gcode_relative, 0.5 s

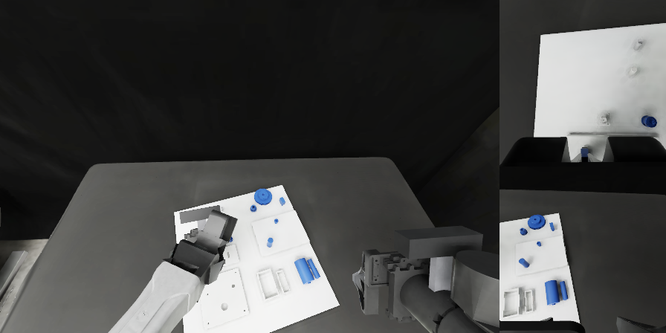R 338 -250 213, 73 0 -69, 1 -100 2, 74. L 441 99 38, 49 23 -84, 22 -97 -14, 6. Camera 269 -7 642, 63 -4 -77, -6 -100 1

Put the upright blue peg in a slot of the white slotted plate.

T2 G91 G1 X-1.0 Y2.7 Z-2.2 A-0.1 B0.3 C0.3 S0.0
